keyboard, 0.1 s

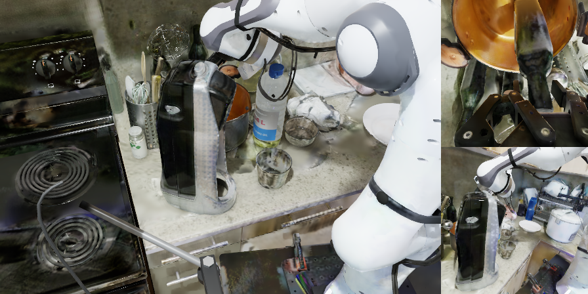R -32 644 968, -45 83 33, -59 0 -81, 51. Camera 888, 1 70 72, 100 -1 0

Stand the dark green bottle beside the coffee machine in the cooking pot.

> z27
